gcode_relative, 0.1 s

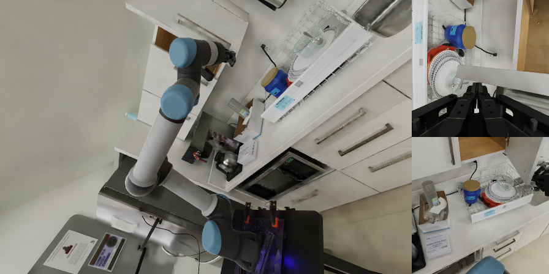R 625 -370 496, 82 28 -50, 48 15 87, 1. Camera -5 -777 551, 49 86 -16, 30 -34 -89

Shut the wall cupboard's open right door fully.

G91 G1 X0.7 Y6.0 Z-0.3 A-0.1 B-0.1 C-0.2 S0.0
